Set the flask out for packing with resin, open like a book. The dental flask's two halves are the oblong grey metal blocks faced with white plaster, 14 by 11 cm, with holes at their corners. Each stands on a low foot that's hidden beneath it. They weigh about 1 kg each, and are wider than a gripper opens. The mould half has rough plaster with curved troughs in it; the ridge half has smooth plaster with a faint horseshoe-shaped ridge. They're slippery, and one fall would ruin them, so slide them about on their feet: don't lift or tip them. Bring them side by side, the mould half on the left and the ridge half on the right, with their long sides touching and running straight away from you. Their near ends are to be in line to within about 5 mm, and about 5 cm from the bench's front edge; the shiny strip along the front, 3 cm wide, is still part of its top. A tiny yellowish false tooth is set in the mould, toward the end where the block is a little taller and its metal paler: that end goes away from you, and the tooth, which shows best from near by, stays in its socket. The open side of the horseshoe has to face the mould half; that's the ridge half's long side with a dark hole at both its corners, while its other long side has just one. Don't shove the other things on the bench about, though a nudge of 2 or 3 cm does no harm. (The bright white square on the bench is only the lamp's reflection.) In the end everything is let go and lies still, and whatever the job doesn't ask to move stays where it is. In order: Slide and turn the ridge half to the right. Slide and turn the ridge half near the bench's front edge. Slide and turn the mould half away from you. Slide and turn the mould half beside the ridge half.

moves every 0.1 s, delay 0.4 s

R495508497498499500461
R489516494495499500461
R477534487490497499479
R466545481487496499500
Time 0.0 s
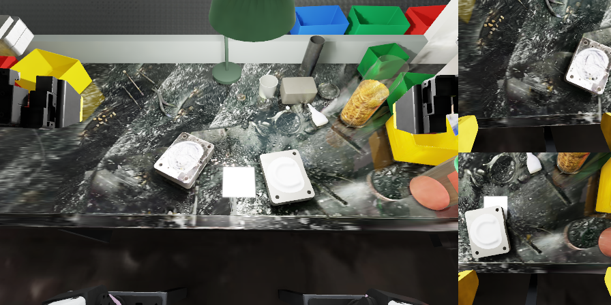C560 R576565304498589546600502500094 L431562310502588548600500495094

R460556476485496498500
R460561476485498497500
R460568478485499497500
R461572480485499497500
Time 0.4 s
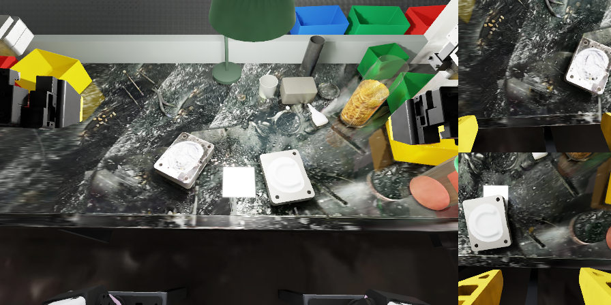C560 R571573302497593538600502504057 L431562310502588548600500495094

R462575482486500496500
R462577485486500496500
R470562491490501497500
R478545496494502498500
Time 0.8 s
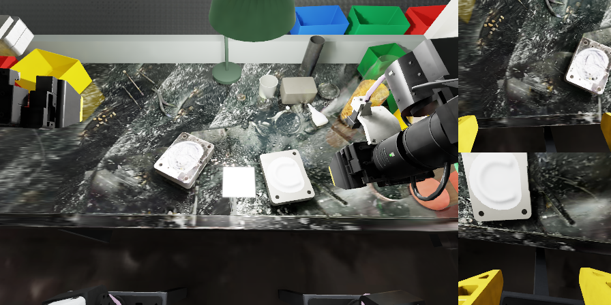C560 R556596292496599517599502513057 L431562310502588548600500495094

R487521502499503500500
R493508502501503501500
R497502500
R499501496
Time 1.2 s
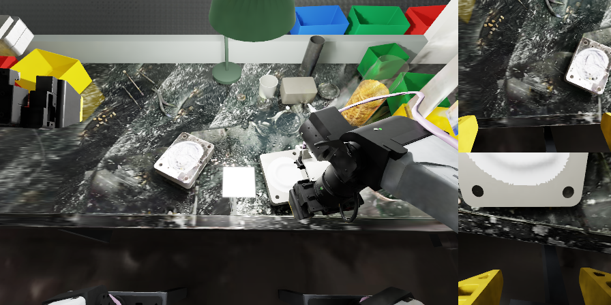C560 R545620285500600499598500518057 L431562310502588548600500495094

R500500494
R501500493
R501500493
R501500494
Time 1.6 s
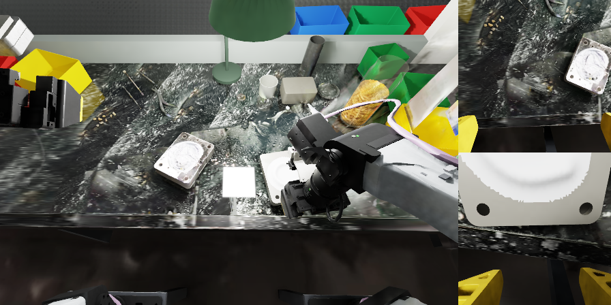C560 R542624288499600501599500516057 L431562310502588548600500495094

R501499495
R501499497
R501499498
hold
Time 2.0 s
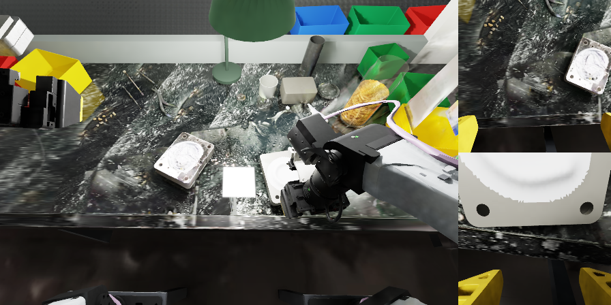C560 R542624287500600500599500515057 L431562310502588548600500495094

hold
hold
hold
R499506502
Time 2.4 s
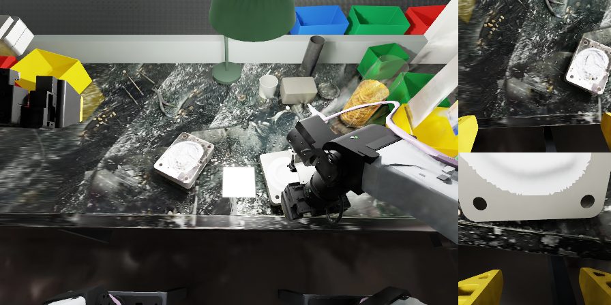C560 R543624286500600499599500515057 L431562310502588548600500495094

R499514503
R499525505
R498532509
R497532510
R497527511
R496517516503500501500
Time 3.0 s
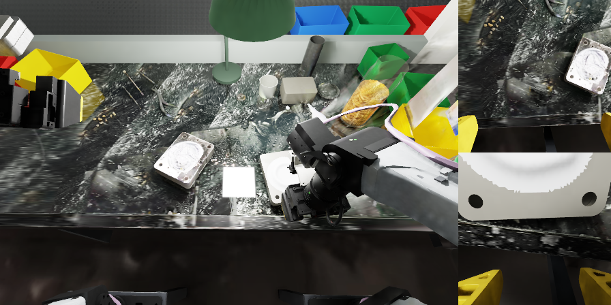C560 R543626285501600498599500515057 L431562310502588548600500495094

R495510520503500501500
R496506523
R495502526
R495500530503498501500
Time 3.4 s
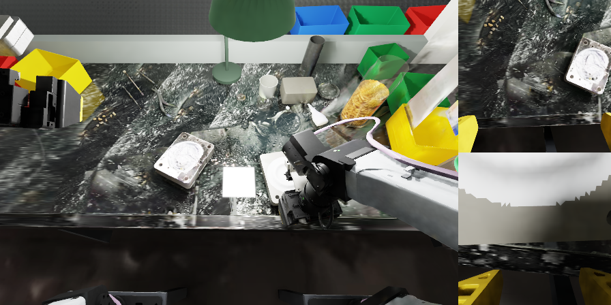C560 R543634285501600497599499515057 L431562310502588548600500495094

R495500529503498501500
R495501530
R494501536503499501500
R492501545505499502500
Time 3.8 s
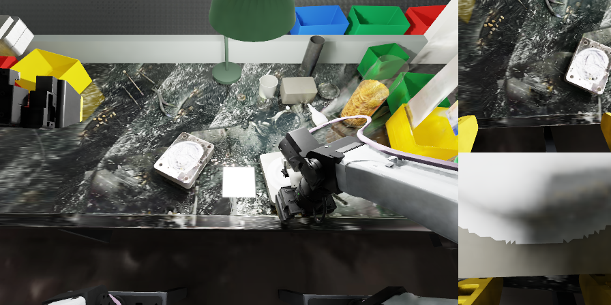C560 R542636289501600497599499515057 L431562310502588548600500495094

R490501551507499502500
R492501551507496502500
R494501549507494502500
R500502546506487502500
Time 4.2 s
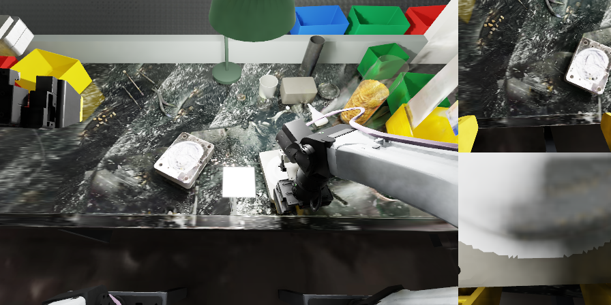C560 R541636293502600492599499516057 L431562310502588548600500495094

R504502544505481502500
R506503543505476502500
R505503543505473501500
R502503543505471501500
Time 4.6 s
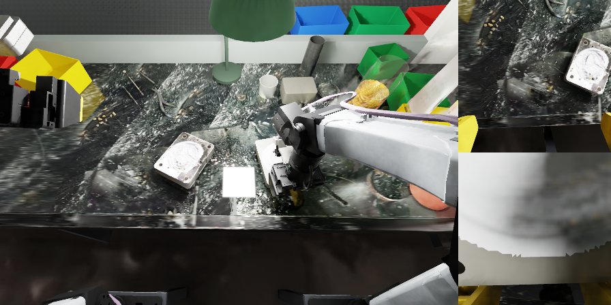C560 R540636303501600493598500518057 L431562310502588548600500495094

R501504541505472501500
R500505534505477502500
R499505530504480502500
R498505527503483502500
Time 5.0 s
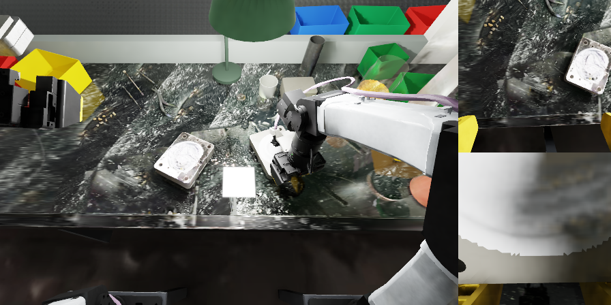C560 R542635312501600494593501537057 L431562310502588548600500495094

R496505527503484502500
R496506525503486502500
R495506523503490502500
R494506522503493502500
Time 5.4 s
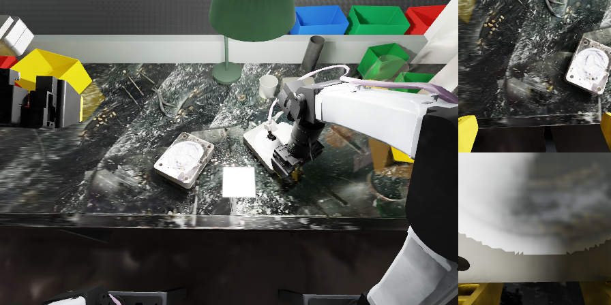C560 R543635319502600495584501555057 L431562310502588548600500495094

R492506522503494502500
R492506521504495502500
R492506519504496502500
R493507517504497502500
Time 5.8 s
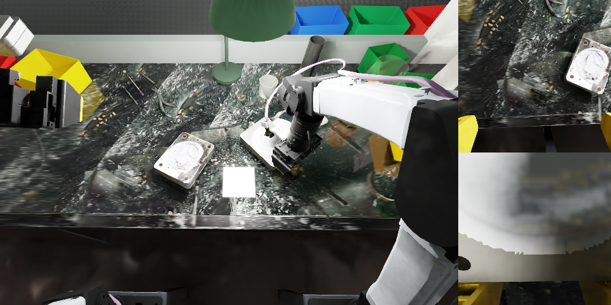C560 R543635322502600495577502563057 L431562310502588548600500495094

R493507517504497502500
R493507516504498502500
R493507516504498502500
R493506514504498502500
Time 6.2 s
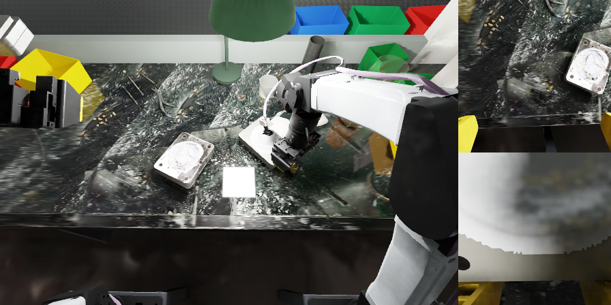C560 R543635324503600494576502565056 L431562310502588548600500495094

R494504512504499502500
R495501508503499502500
R497500505
R498500501
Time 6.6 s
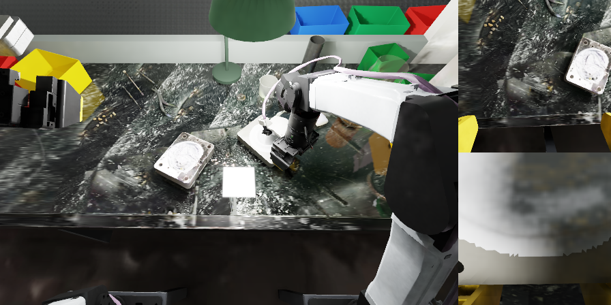C560 R543636325503600494575501566056 L431562310502588548600500495094

hold
hold
hold
hold
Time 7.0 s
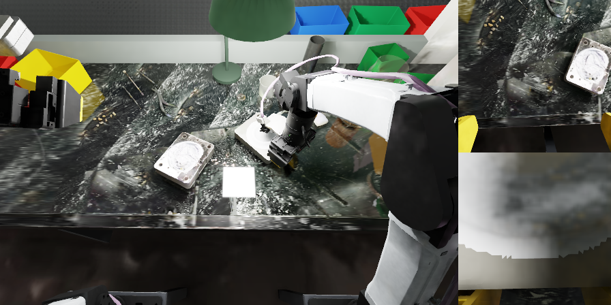C560 R542637328502600498574500567056 L431562310502588548600500495094

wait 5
R503498495499500501519
R506496492499500501519
R508485490499500500512
R511474489
R512462490
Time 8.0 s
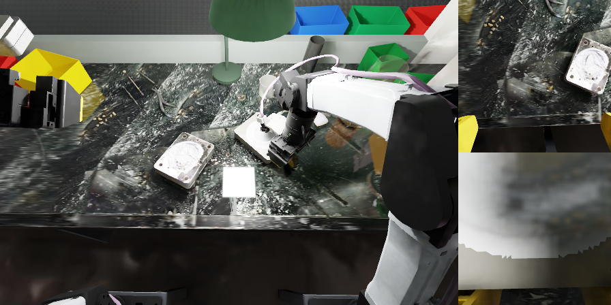C560 R541637328501600498574500567060 L431562310502588548600500495094

R513451490
R512456495500506498500
R513467497499512498500
R513477504497526500500
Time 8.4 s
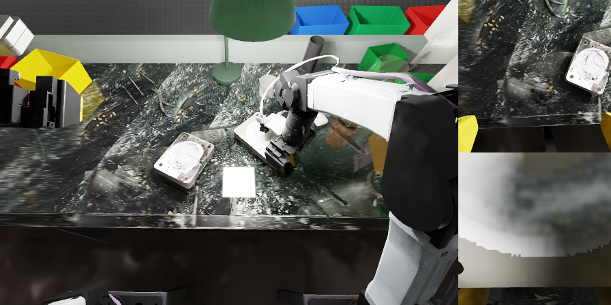C560 R540636328499600498574502567074 L431562310502588548600500495094

R514481511496538501500
R513485520496547502500
R512492521494552503500
R512499519494555504500
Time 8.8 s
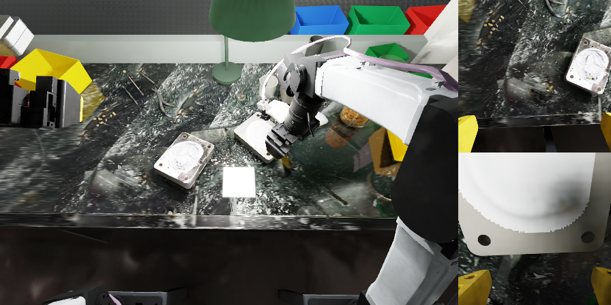C560 R539626331496600502577501564074 L431562310502588548600500495094

R511500519494557504500
R512502520496558503500
R511504524498558503500
R512508525499557502500
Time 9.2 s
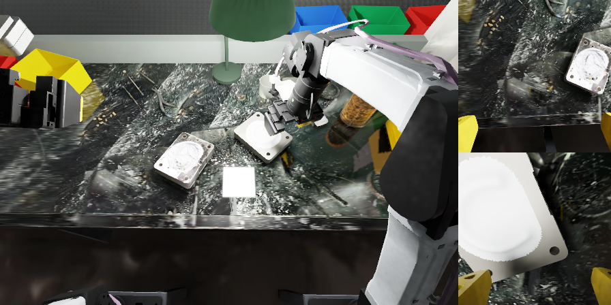C560 R539621341491599507596506529074 L431562310502588548600500495094

R513509527500556501500
R515508523501547499500
R516506517501538497500
R517502508500525495500
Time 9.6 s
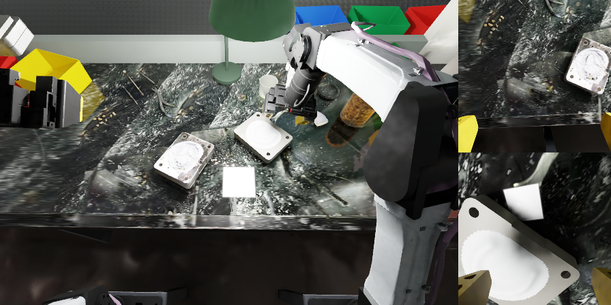C560 R538622350489599511596514477074 L431562310502588548600500495094

R518500504500516494500
R519499500499510494500
R519500499499507494500
R518500498499505493500
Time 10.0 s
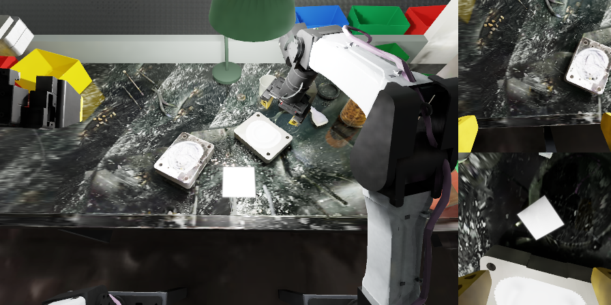C560 R537625357490598516579518441074 L431562310502588548600500495094

R517500498499504493500
R514500497499503494500
R512500497499503496500
R509499498499502497500
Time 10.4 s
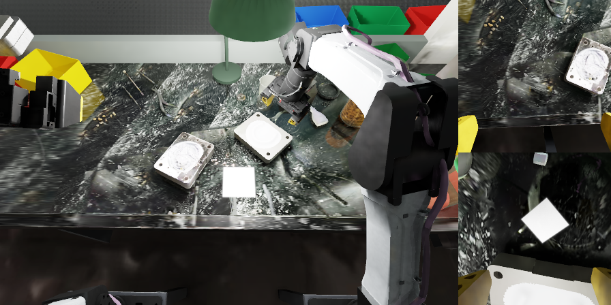C560 R537625358490598518574519435074 L431562310502588548600500495094

R505499497
R502499497
R499499498
R498499499
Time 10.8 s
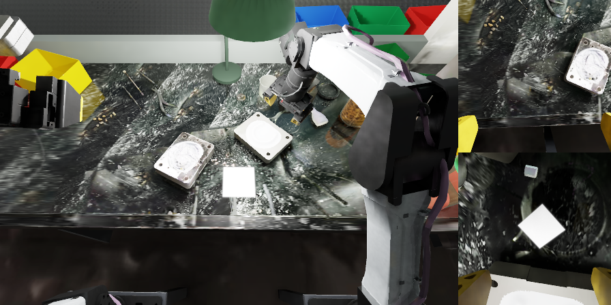C560 R540625359495598518573516433074 L431562310502588548600500495094

R498499500
R498499500
hold
hold
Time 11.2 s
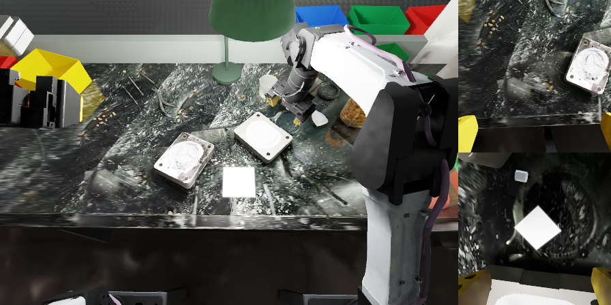C560 R541625358497598517572514432074 L431562310502588548600500495094

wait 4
R499503500
R498508500
R497516499
R497524497500499500500
R497527498
R495526501
R495520504503499501500
R495518504503499501500
R491514499
R488512494
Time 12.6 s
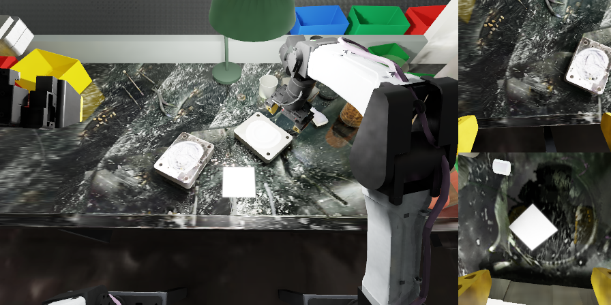C560 R542632356498599515572512432074 L431562310502588548600500495094

R483507492501494500500
R480501494502490500500
R478499494503484500500
R473499492503477500500
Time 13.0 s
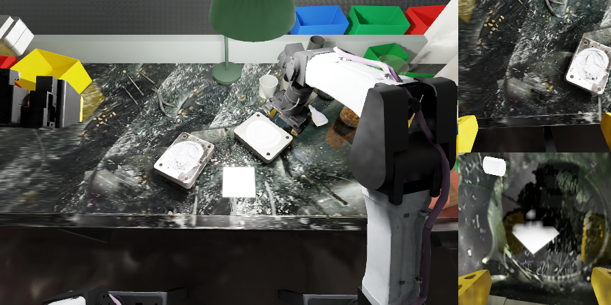C560 R541637356497599516572513432074 L431562310502588548600500495094

R469499490502473499500
R468500487501470499500
R468500484500470499500
R470501482500470499500
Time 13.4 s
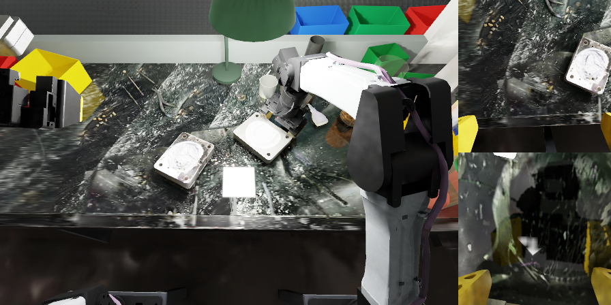C560 R539638356498598518575513435074 L431562310502588548600500495094

R471502479499470498500
R472502478499471497500
R474502475498471496500
R475502473498471496500
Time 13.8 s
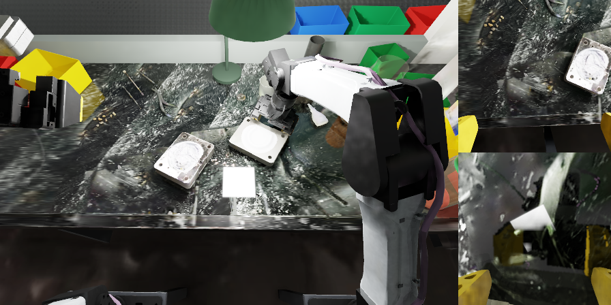C560 R532638356496597522589514457074 L431562310502588548600500495094

R478501471497472496500
R480501470497472496500
R482501469498473495500
R484502468498473495500
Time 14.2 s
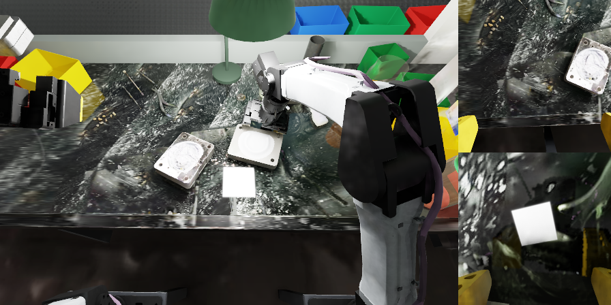C560 R525638354493597523597512480074 L431562310502588548600500495094

R485502466498473495500
R487503466497473494500
R490503466497473494500
R491503466498473494500
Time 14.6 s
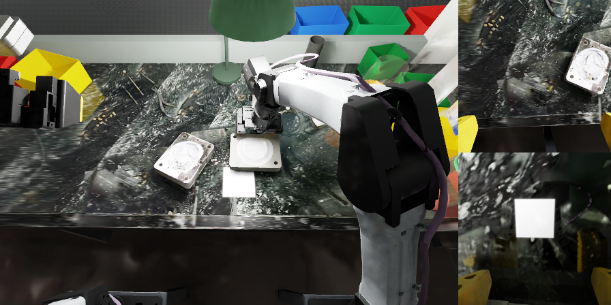C560 R520637350492597523600508500074 L431562310502588548600500495094

R494504465498474494500
R495504465498474493500
R497505466498474493500
R499507466498474493500
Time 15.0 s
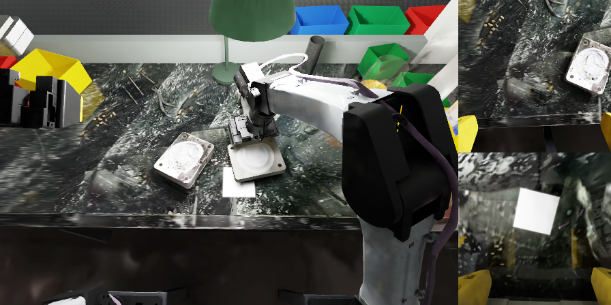C560 R516636344491597523597504523074 L431562310502588548600500495094

R501507467498475493500
R503507470497477493500
R504508473497480493500
R504507478497485495500
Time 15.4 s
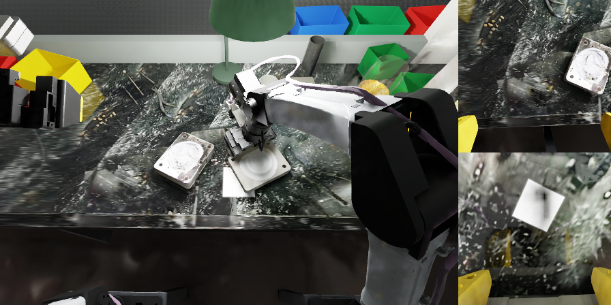C560 R513636337489597523588499547074 L431562310502588548600500495094

R505507478497487495500
R506507478497487495500
R507507477497486494500
R507507476497486494500
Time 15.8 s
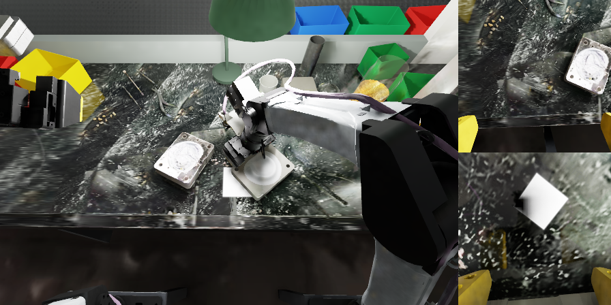C560 R512636333488597523579495561074 L431562310502588548600500495094

R507507479497488494500
R507507482496491495500
R507506485496494496500
R508507485496496496500
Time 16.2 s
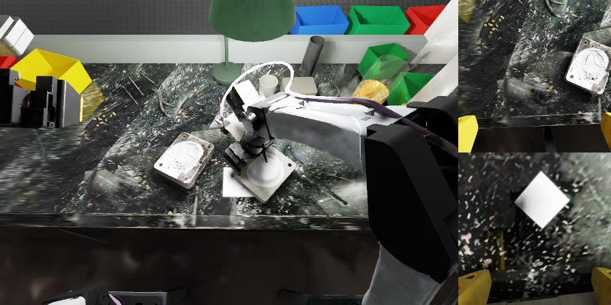C560 R512636330488597523572493569074 L431562310502588548600500495094

R508507485496496496500
R508506486496497496500
R507506487496497496500
R506505489496499497500
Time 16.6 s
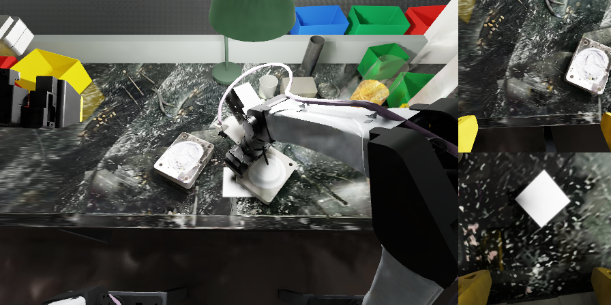C560 R512636329488597522568492573074 L431562310502588548600500495094

R506505491496500497500
R505504492497501498500
R504503495497501498500
R502502497
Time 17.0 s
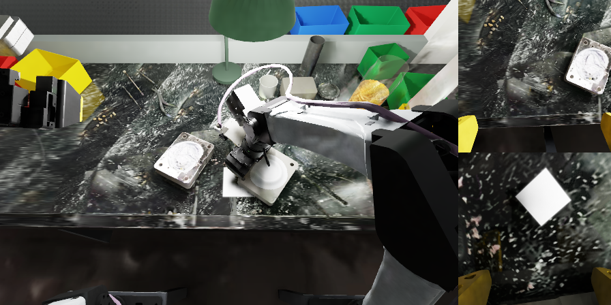C560 R512636327488597522565491576074 L431562310502588548600500495094

hold
R499500502
R498500503
R498500504
